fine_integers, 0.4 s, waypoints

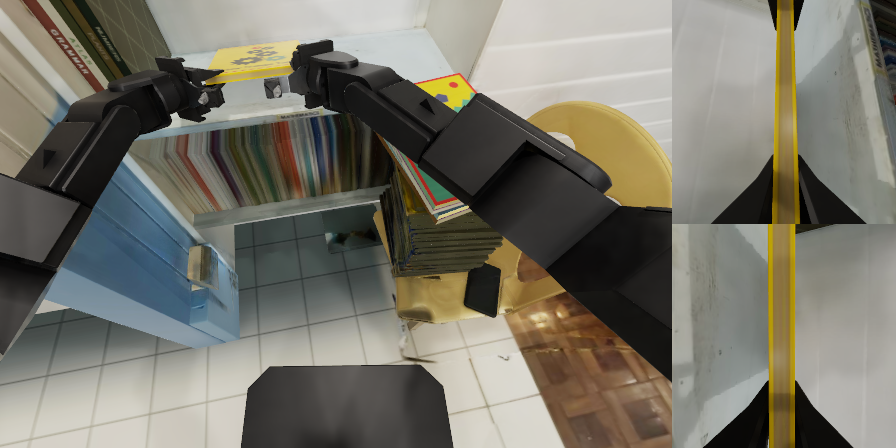R 775 97 92, 77 55 -31, 33 6 94, 15. L 750 243 91, 80 -55 -25, -33 -6 -94, 15. Base. Camera 220 23 445, 50 0 -87, -1 -100 -1
77501,9704,9192,11592,19000,14853,1483,74959,24270,9116,-12433,17984,-15882,1484,0,0,0

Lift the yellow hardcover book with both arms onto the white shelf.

77634,9770,9179,11613,18987,14847,0,75166,24495,9055,-12649,17941,-15738,0,0,0,-5
